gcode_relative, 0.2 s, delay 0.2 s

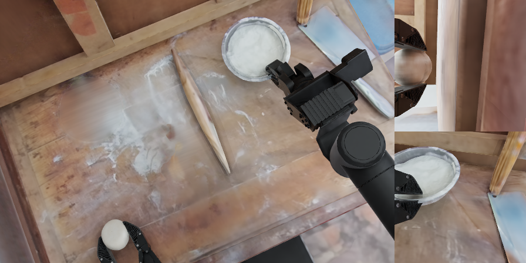R 456 -293 78, 60 0 -80, -78 -19 -59, 10. L 276 155 38, 92 16 -35, -18 98 -1, 53. Camera 188 5 1090, 21 -9 -97, -39 -92 0

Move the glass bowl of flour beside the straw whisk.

T1 G91 G1 X2.2 Y-7.2 Z-7.0 A0.1 B0.1 C-0.7 S0.0
T2 G91 G1 X-0.2 Y0.2 Z-5.0 A0.0 B0.0 C0.0 S33.0
